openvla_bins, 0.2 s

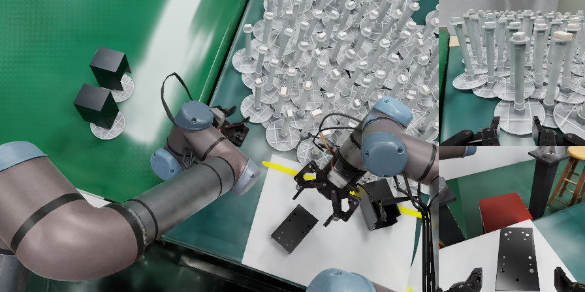R 214 154 1007, -44 73 52, -74 -63 26, 87. L 56 -83 1176, 58 -41 71, 75 62 -25, 44. Camera 1099, 0 -38 -93

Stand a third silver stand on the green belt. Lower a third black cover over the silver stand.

128 128 128 128 128 128 255 128 128 128 128 128 128 128
